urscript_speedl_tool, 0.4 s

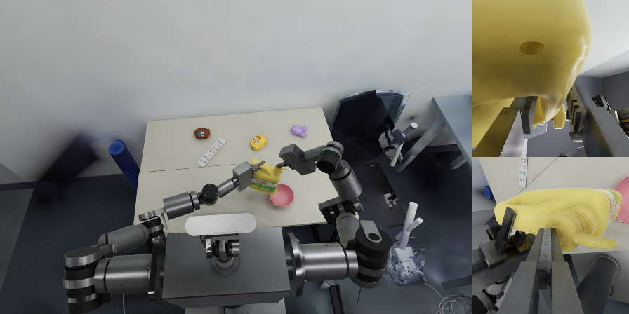R 173 1069 628, -58 78 23, 73 62 -30, 0. L 101 1102 655, 81 3 59, -1 -100 7, 19. Camera 1417, -2 85 53, 100 2 0

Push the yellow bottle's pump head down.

speedl(in_tool([0.000, 0.006, 0.009, 0.00, 0.00, 0.00]), a=5) # right
rq_move(255) # right
speedl(in_tool([0.000, 0.000, 0.000, 0.00, 0.00, 0.00]), a=5) # left
rq_move(255) # left
